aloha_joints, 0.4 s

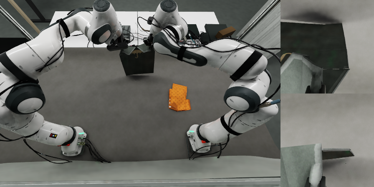R joints 18 13 23 -87 -14 116 52, 566 -103 440, 31 10 -95, -9 -99 -13, 12. L joints -15 13 -28 -87 14 117 129, 567 100 437, 30 -10 -95, -9 99 -14, 12. Camera -63 -5 1060, 39 -2 -92, -2 -100 2
[-0.255, 0.233, -0.480, -1.518, 0.245, 2.033, 2.252, 0.13, 0.317, 0.234, 0.397, -1.511, -0.251, 2.017, 0.899, 0.13]

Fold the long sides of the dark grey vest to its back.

[-0.246, 0.105, -0.502, -1.730, 0.201, 2.124, 2.216, 0.00, 0.305, 0.107, 0.426, -1.728, -0.215, 2.108, 0.938, 0.00]
